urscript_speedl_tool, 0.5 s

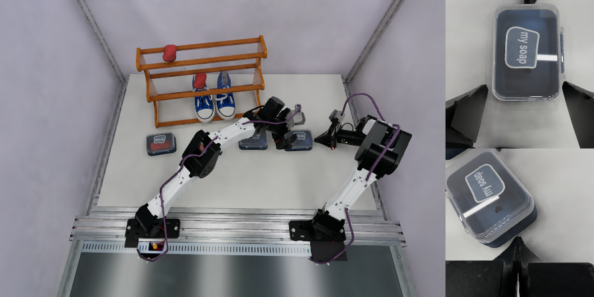R 398 931 536, -80 41 43, 53 16 83, 0. L 270 912 539, 84 55 6, 8 -1 -100, 94. Camera 960, -1 88 47, 100 1 0

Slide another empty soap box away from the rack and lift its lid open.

speedl(in_tool([0.000, 0.000, 0.000, 0.00, 0.00, 0.00]), a=5) # right
rq_move(255) # right
speedl(in_tool([0.017, -0.003, 0.006, -0.04, 0.02, 0.04]), a=5) # left
rq_move(0) # left
